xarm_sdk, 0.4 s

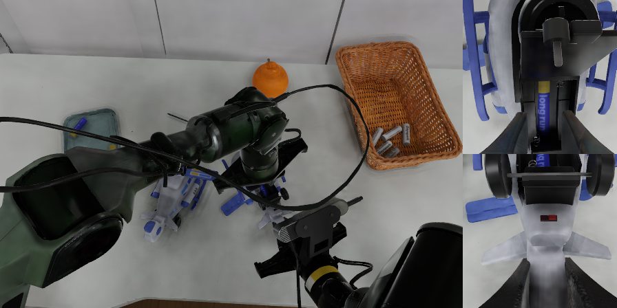R 259 -73 61, 72 41 -56, 49 -87 0, 16. L 322 -32 108, 5 -11 -99, 49 -86 12, 21. Camera 16 0 761, 48 4 -88, 7 -100 0
right.set_servo_cartesian([258.7, -73.4, 61.4, 179.9, -56.2, 29.7])
right.set_gripper_position(135)
left.set_servo_cartesian([322.5, -31.9, 107.7, 173.2, 0.6, 29.7])
left.set_gripper_position(183)

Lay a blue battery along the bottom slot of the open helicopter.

right.set_gripper_position(2)
left.set_servo_cartesian([315.1, -4.3, 145.9, 174.2, -1.5, 26.7])
left.set_gripper_position(178)
